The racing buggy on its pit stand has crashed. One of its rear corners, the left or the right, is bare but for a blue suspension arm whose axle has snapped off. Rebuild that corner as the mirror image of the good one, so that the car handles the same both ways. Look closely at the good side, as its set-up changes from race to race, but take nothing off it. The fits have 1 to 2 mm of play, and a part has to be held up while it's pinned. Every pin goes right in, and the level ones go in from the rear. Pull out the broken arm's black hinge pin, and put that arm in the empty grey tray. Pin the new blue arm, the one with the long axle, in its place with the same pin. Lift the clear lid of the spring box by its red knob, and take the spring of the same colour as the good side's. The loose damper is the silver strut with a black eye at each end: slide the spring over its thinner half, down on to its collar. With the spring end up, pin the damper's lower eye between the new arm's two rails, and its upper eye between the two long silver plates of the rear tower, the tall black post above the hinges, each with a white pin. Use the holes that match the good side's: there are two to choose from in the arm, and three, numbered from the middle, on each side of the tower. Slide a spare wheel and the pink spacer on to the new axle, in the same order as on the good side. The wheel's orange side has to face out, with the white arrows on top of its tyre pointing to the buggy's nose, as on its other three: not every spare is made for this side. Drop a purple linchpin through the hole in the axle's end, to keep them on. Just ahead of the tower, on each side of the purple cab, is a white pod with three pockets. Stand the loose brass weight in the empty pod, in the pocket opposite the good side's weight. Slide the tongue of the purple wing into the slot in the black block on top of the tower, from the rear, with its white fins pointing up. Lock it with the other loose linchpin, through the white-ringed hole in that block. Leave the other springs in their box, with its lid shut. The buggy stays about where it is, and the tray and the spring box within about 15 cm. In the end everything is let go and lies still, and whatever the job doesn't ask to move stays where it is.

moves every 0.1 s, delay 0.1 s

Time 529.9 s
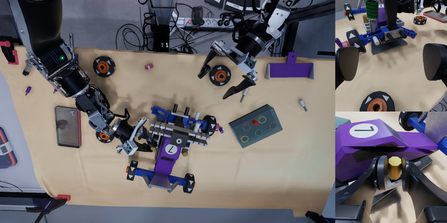C609 R489644167572520434434495425019e431613245 L531635218436505423423501564090e577614311

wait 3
R500501499
R500502497
R500504498
R500506499
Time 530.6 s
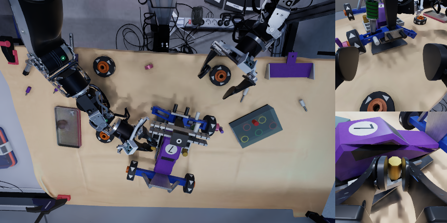C609 R489645167572520434434495425019e432613245 L531635218436505423423501564090e577614311

R500504500
R500503500
R500502500
hold
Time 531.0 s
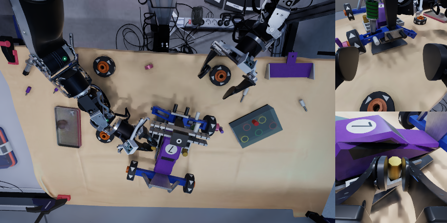C609 R489646166572520434433495426019e433614245 L531635218436505423423501564090e577614311

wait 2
R500501500500500500514
R500501500500500500511
R500500500500500500508
hold
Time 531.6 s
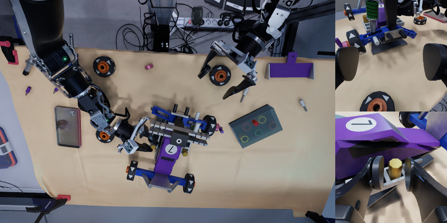C609 R489646166573521434434495425028e433614245 L531635218436505423423501564090e577614311

hold
hold
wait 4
R493499505 L496503497504498502480
R486498510501501499500 L491506493507496505480
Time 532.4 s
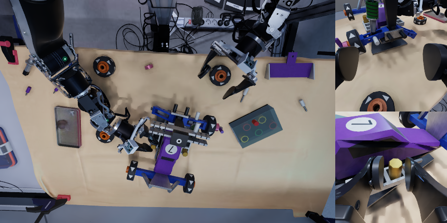C609 R489646166573521434434495425028e433614245 L531635218436505423423501564090e577614311

R479498520501501502500 L478511487513492511462
R475499528500500505500 L468514481518488515472
R486499542499499511508 L458515477521486520466
R496502551498499516508 L455515474522485522480
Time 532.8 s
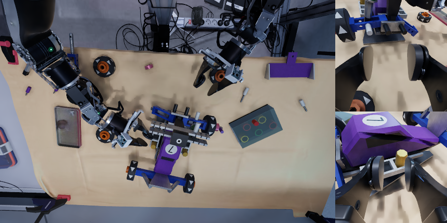C609 R484644175572523435435491425030e424613252 L524643214445517418417477551042e568621309

R508506560497497518520 L459511476519487520489
R511514561496497519516 L464507479515490517500
R512521547495495518509 L476505485510493512500
R511526533494494516500 L483503490507496508500
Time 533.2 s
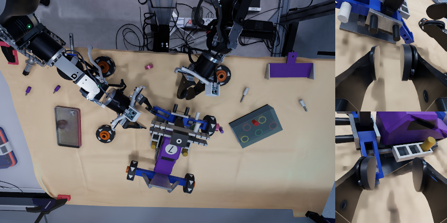C609 R486646192566535434440472425050e416611263 L512649207454527415418450529026e551629304

R507521514494496512500 L491501495504498504500
R506515505495496507500 L496500498e504501495
R503507500497498503500 L498499500e507500497
R500503499
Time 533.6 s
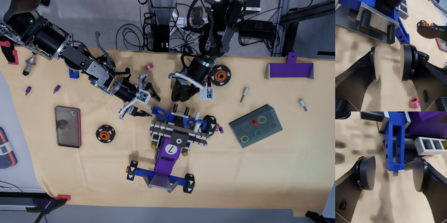C609 R489654200564541435452456424051e417613266 L507650205455530415421443522026e547631302

hold
hold
hold
R504503496500500501494 L499499495499499503500
R508506492500500502494 L499499491499498507500
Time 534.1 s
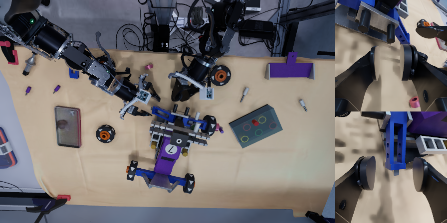C609 R489655200564541435453455424051e417613265 L507650205455529416421442522026e548631301

R513508489 L497501487500499506500
R515509487 L496501484501499504500
R514508489 L496499484
R512505491 L496498486e504503484
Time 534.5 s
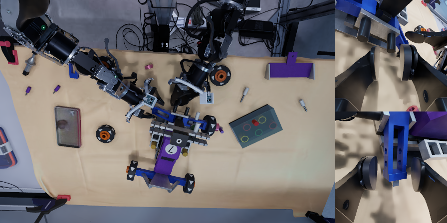C609 R492658195563542435453454425046e422616262 L506650201454526415425437521026e547632298

R507502495500500500476 L497500493500500500474e506502490
R503501498500500500476 L498500498499501499474
R501501500500500500486 L501501500500500499486
R500501500500500500489 L500501500500500500490
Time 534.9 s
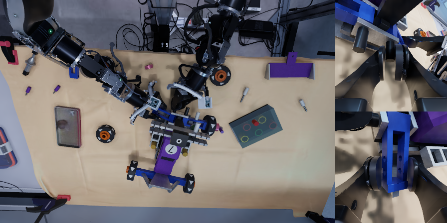C609 R495659194563542435453454425034e424617260 L505650198455526415425437520011e547633294

R500501500501500500489 L500501500500501500490
R500501500501500500489 L500501500500500500490
hold
hold
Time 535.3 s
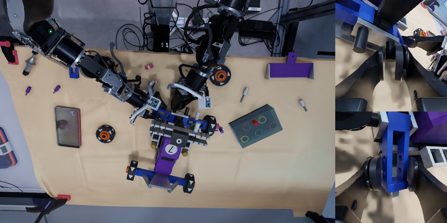C609 R495659193563542435453454425033e424617260 L505650198454526415426437521011e547633295

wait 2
L503501506
L505501512
L507500518
L506500523
L507501524
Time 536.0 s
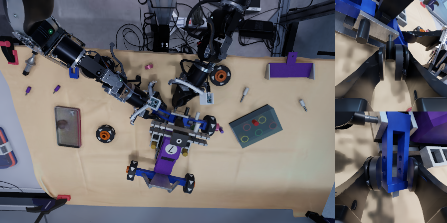C609 R495659193563542435453454425033e424617260 L506650202454525415426437521011e549631298

L507501524
L506501521
L505500517
L503500510
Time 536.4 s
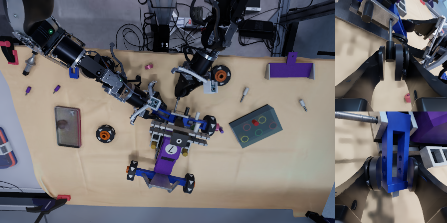C609 R495659193563542435453454425033e424617260 L508650209454526415426436521011e551629305

L502499504
L501499501
L501498501
L501498501
L501498500
hold
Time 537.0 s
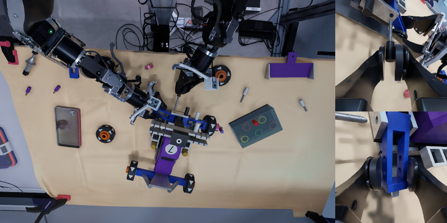C609 R495659193563542435453454425033e424617260 L508650212454526415426436520011e552628307

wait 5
R492501502
R485502504
R475503504500503500490
R470504504502505500490
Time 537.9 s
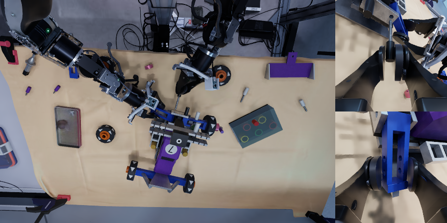C609 R492660194563543435453455424033e422616261 L509650212454526415426436520011e552628307

R461502500505510499490
R455499497506514498490
R442500493510521499490
R432502492513526498490
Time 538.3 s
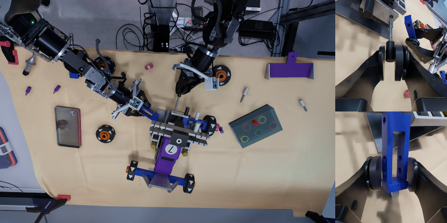C609 R480661195557546432444461427033e417613265 L509650212454526415426436520011e552628307

R427501489514528498490
R427501489515528498490
R427499486515529497490e490491508
R426499484515530497490e494493503
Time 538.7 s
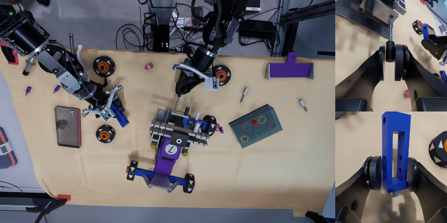C609 R451663192529563428416481449033e410607270 L509650212454526415426436520011e552628307

R428499484515530497490
R429500484516530497490
R430495481514529498490
R432493481513527499490
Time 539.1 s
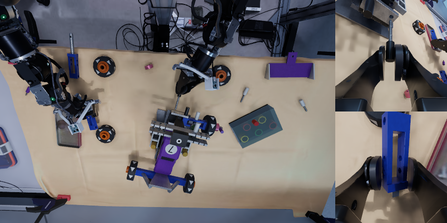C609 R425665189506580441402495483033e409605268 L509650212454526415426436520011e552628307

R445494484510521500490
R457494485507516500490
R478505486503509499490
R489514486500506499490
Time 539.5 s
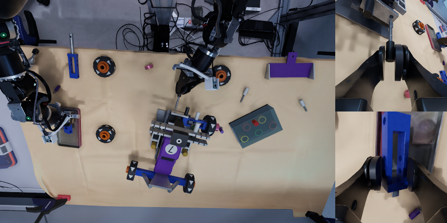C609 R405665186492588454400495508033e409602260 L509650212454526415426436520011e552628307

R498517490
R501515493
R501506494499500501514
R500501496499500501513
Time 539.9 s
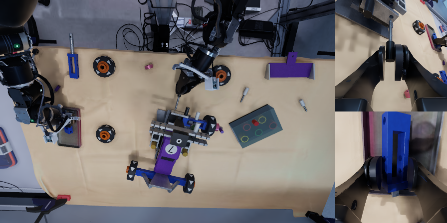C609 R403671183492589455401497513035e414604254 L509650212454526415426436520011e552628307

R500498497499500501509
R498498498
R498498498
R498498498
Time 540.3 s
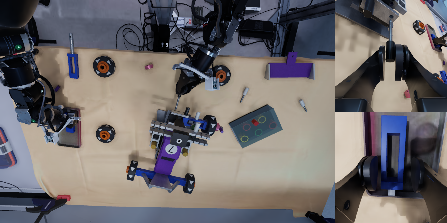C609 R403671183492589455401497512045e414605254 L509650212454526415426436520011e552628307

R499499498
hold
hold
hold
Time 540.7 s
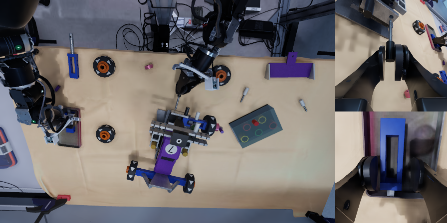C609 R403671182491589455401496513045e414604254 L509650212454526415426436520011e552628307

hold
R499493502
R499486504
R499478509
R498475515
R501481525
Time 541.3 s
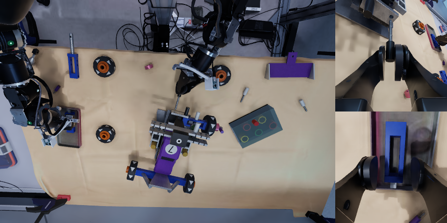C609 R404665183491588454401496512045e411603258 L509650212454526415426436520011e552628307

R503490535500500501500
R506499553501500502491
R509501564502500502491
R509503571503499503488
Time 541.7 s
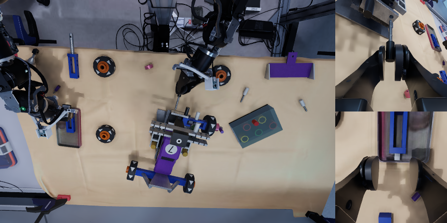C609 R407660196489587452401495514040e404598271 L509650212454526415426436520011e552628307

R510503573504498503493
R511504574504498503500
R511505573504499504500e492471541
R512507573505499504500e497477538
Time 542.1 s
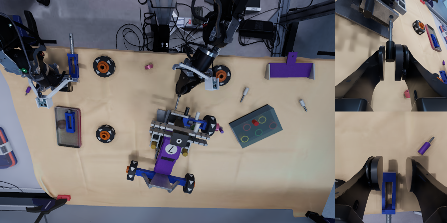C609 R412659221486586451401492513031e398588289 L509650212454526415426436520011e552628307

R514508571504499504500
R513509563504500503500
R512508552503500503500
R508506535
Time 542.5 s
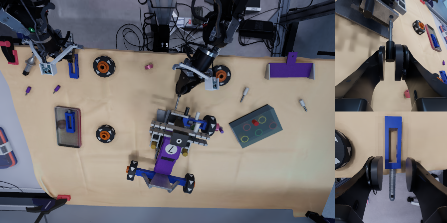C609 R417661243481586453402486513031e398582300 L509650212454526415426436520011e552628307

R507505524e509504523
R503503513e507505517
R501501506
R501500502
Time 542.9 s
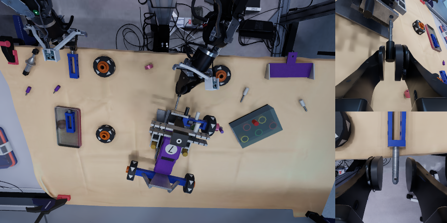C609 R419662251480586453402484512031e400582307 L509650212454526415426436520011e552628307

hold
hold
hold
hold
hold
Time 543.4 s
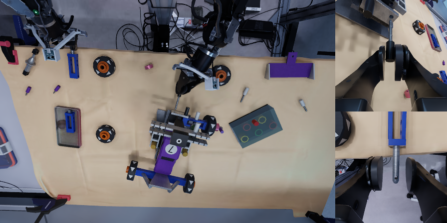C609 R420662251480586454402485513031e401582307 L509650212454526415426436520011e552628307

hold
R498508500500500501490
R496515498500500501490
R496520497500500500494
R496519495e512521509
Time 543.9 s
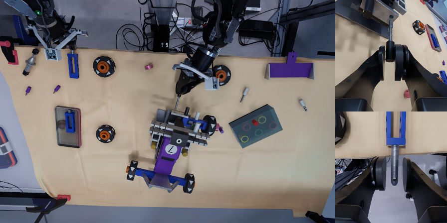C609 R419665251480586454402484512022e401584307 L509650212454526415426436520011e552628307

R497517495e513521510
R497514496
R499508497499501500479
R500503498499501500479
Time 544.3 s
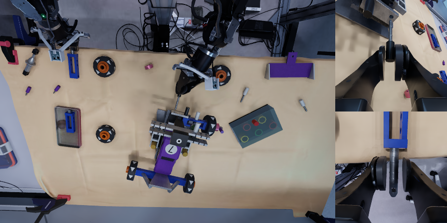C609 R417671250480587454402484511021e405591310 L509650212454526415426436520011e552628307

R501501500500500499489
R501501500500500499489
R501501500500500500489
hold
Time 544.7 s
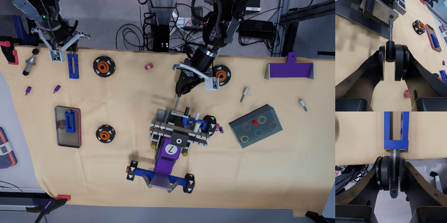C609 R417672249480586453402484512012e405591310 L509650212454526415426436520011e552628307

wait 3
R500492500 L499500499501501500490
R500484499 L498500498502502499490
R509480490497495499490
R516480482493491500490 L500498498
